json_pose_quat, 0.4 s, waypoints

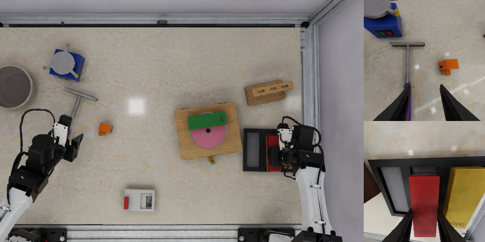R 295 -426 46, 4 12 -99, -4 -99 -12, 44. L 364 256 93, 56 -29 -78, -36 -93 9, 54. Camera 355 -94 1230, 5 -1 -100, 0 -100 1
{"right": {"position": [0.295, -0.426, 0.046], "rotation": [0.060, -0.998, 0.019, -0.019], "gripper": 0.044}, "left": {"position": [0.364, 0.256, 0.093], "rotation": [0.101, 0.930, -0.157, 0.316], "gripper": 0.054}}

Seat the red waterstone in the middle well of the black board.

{"right": {"position": [0.314, -0.427, 0.044], "rotation": [-0.004, -0.999, 0.015, -0.042], "gripper": 0.000}, "left": {"position": [0.372, 0.223, 0.105], "rotation": [0.080, 0.965, -0.150, 0.201], "gripper": 0.055}}
